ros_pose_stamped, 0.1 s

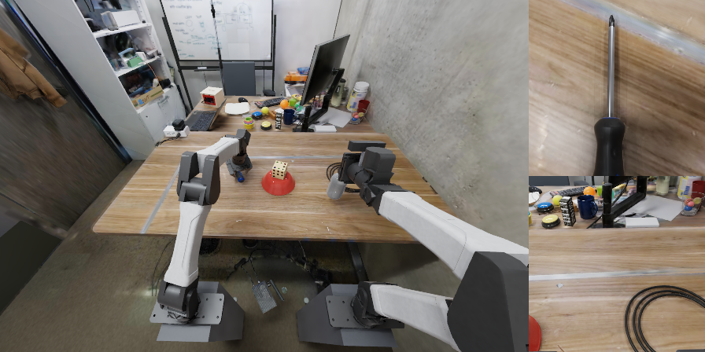R 398 -258 177, 93 -1 -36, -2 -100 -1, 21. L 537 161 20, 44 21 -87, 44 -90 1, 61. Camera -58 22 632, 69 2 -73, 2 -100 -1
right_pose: {position: {x: 0.3982, y: -0.2575, z: 0.1769}, orientation: {x: 0.824, y: -0.010, z: 0.566, w: 0.002}}
right_gripper: {position: 0.0214}
left_pose: {position: {x: 0.5368, y: 0.1608, z: 0.0200}, orientation: {x: -0.943, y: -0.220, z: -0.245, w: 0.054}}
left_gripper: {position: 0.0613}

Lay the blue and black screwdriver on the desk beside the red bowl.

right_pose: {position: {x: 0.4181, y: -0.2202, z: 0.2523}, orientation: {x: 0.804, y: 0.004, z: 0.595, w: -0.007}}
right_gripper: {position: 0.0106}
left_pose: {position: {x: 0.5327, y: 0.1658, z: 0.0180}, orientation: {x: -0.945, y: -0.212, z: -0.242, w: 0.060}}
left_gripper: {position: 0.0608}
